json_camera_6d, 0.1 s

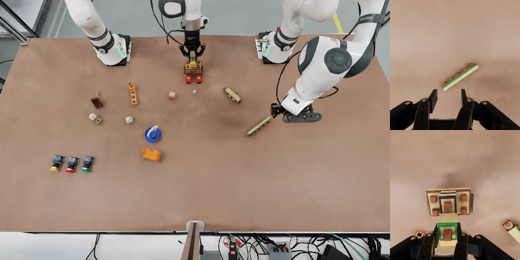R -11 -386 976, 2 57 82, 100 1 -3, 32. L 377 -65 783, 2 33 94, -100 2 1, 46. Camera 928, -2 -33 -94
{"right": {"position": [-0.011, -0.386, 0.976], "rotation": [0.025, -0.822, 0.569, 0.999, 0.008, -0.033], "gripper": 0.032}, "left": {"position": [0.377, -0.065, 0.783], "rotation": [0.017, 0.943, -0.332, -1.000, 0.021, 0.009], "gripper": 0.046}}

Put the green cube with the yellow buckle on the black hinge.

{"right": {"position": [-0.016, -0.383, 0.985], "rotation": [0.029, -0.825, 0.565, 0.999, 0.016, -0.029], "gripper": 0.000}, "left": {"position": [0.377, -0.065, 0.783], "rotation": [0.017, 0.943, -0.332, -1.000, 0.021, 0.009], "gripper": 0.045}}
